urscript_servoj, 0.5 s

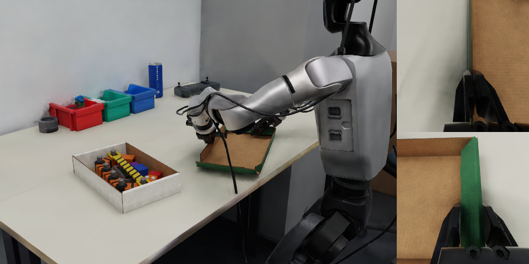R joints -23 -36 15 -22 59 64 -25, 312 -115 16, 65 27 -72, 36 -93 -2, 24. L joints -58 48 -51 14 -34 35 -45, 344 76 31, 21 -60 -77, -93 -36 2, 2. Camera -319 966 478, 58 -73 -35, -78 -62 0
servoj([-0.3939, -0.6340, 0.2633, -0.3897, 1.0334, 1.1206, -0.4288]) # right
rq_move(179) # right
servoj([-1.0048, 0.8361, -0.8939, 0.2378, -0.5907, 0.6193, -0.7796]) # left
rq_move(248) # left

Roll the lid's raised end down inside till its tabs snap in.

servoj([-0.4033, -0.6507, 0.2741, -0.3692, 1.0158, 1.1098, -0.3946]) # right
rq_move(255) # right
servoj([-1.0037, 0.8353, -0.8929, 0.2382, -0.5910, 0.6180, -0.7766]) # left
rq_move(255) # left
